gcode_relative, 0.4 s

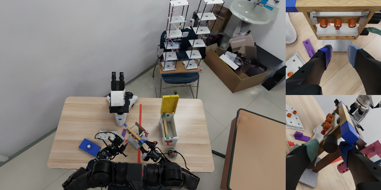R 233 -10 167, 67 74 -3, 53 -46 71, 33. L 231 92 193, 61 -54 -58, -67 -75 -1, 24. Camera -104 -26 1325, 52 1 -85, 3 -100 1

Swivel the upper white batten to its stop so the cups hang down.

T1 G91 G1 X-0.7 Y1.1 Z-1.4 A12.2 B13.0 C1.3 S34.4
T2 G91 G1 X0.0 Y0.0 Z0.0 A0.0 B0.0 C0.0 S24.4
